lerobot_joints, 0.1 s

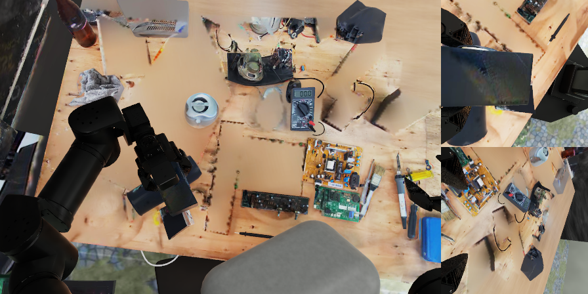R joints 40 -11 -45 -116 -6 16 59, 264 -453 183, 75 29 -60, 37 -93 2, 92. L joints -53 30 -73 -59 -19 -46 -82, 356 140 91, -38 -11 -92, -28 96 0, 72. Camera 164 49 1202, 23 -5 -97, -20 -98 0
{"right_j1.pos": 40.2, "right_j2.pos": -11.1, "right_j3.pos": -44.8, "right_j4.pos": -116.1, "right_j5.pos": -6.4, "right_j6.pos": 16.5, "right_j7.pos": 59.0, "right_grip.pos": 100, "left_j1.pos": -53.5, "left_j2.pos": 30.1, "left_j3.pos": -73.4, "left_j4.pos": -59.4, "left_j5.pos": -18.7, "left_j6.pos": -45.5, "left_j7.pos": -81.6, "left_grip.pos": 77}

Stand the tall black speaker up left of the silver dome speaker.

{"right_j1.pos": 40.2, "right_j2.pos": -11.1, "right_j3.pos": -44.8, "right_j4.pos": -116.1, "right_j5.pos": -6.4, "right_j6.pos": 16.5, "right_j7.pos": 59.0, "right_grip.pos": 100, "left_j1.pos": -53.6, "left_j2.pos": 31.7, "left_j3.pos": -72.6, "left_j4.pos": -62.9, "left_j5.pos": -16.8, "left_j6.pos": -42.7, "left_j7.pos": -83.7, "left_grip.pos": 53}
